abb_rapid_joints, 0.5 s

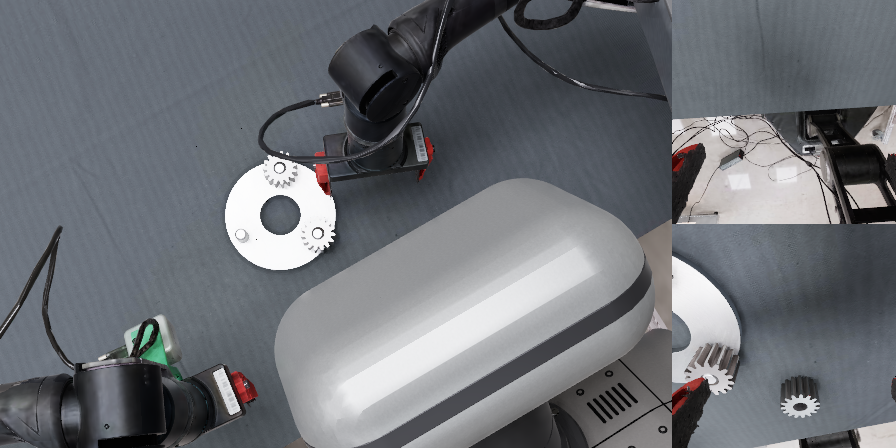R joints 22 154 -60 -9 -86 116, 301 -82 80, -21 7 -98, -37 -93 1, 97. L joints -35 132 -19 3 87 -107, 171 200 188, -12 -6 -99, -11 -99 8, 98. Camera 157 55 1033, 13 -8 -99, -52 -86 0
T_ROB_R: MoveAbsJ [21.6,153.6,-60.2,-9.4,-86.4,116.1], vmax, fine, tool0;
T_ROB_R: g_MoveTo 97.2;
T_ROB_L: MoveAbsJ [-34.8,132.3,-19.3,2.8,87.0,-106.8], vmax, fine, tool0;
T_ROB_L: g_MoveTo 98.4;

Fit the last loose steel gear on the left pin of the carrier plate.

T_ROB_R: MoveAbsJ [27.3,132.4,-50.0,-3.6,-85.1,107.4], vmax, fine, tool0;
T_ROB_R: g_MoveTo 98.4;
